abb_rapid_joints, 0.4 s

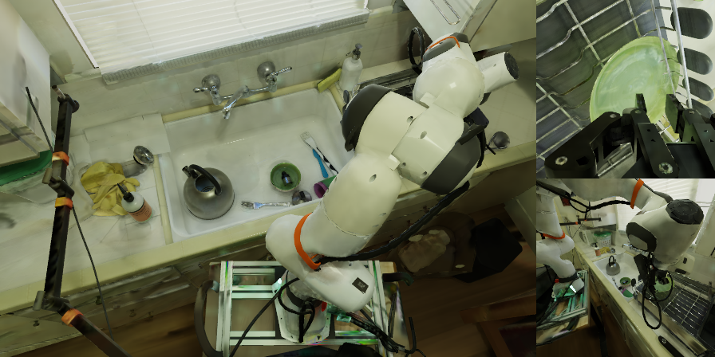R joints -39 18 -3 -109 34 119 -53, 514 -322 179, 27 39 -88, 9 90 43, 27. Camera -174 107 1075, 45 0 -89, 0 -100 0
MoveAbsJ [-39.1,18.0,-3.3,-109.2,34.0,118.8,-53.1], vmax, fine, tool0;
g_MoveTo 26.9;

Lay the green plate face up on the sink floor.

MoveAbsJ [-40.2,26.0,-5.1,-100.4,33.1,116.8,-47.4], vmax, fine, tool0;
g_MoveTo 27.2;
